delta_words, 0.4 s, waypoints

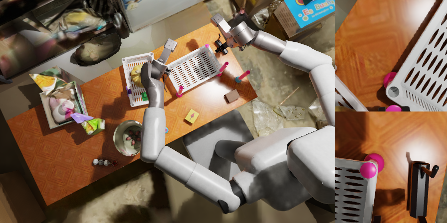R 279 1156 440, -11 98 14, 81 0 59, 43. L -18 1156 331, 16 94 31, 88 0 -47, 19. Camera 1258, 0 100 9, 100 0 0

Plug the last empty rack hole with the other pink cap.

R right 35 down 16 away 19 cw 1 open 1 L right 1 down 1 away 1 tipaway 0 close 19
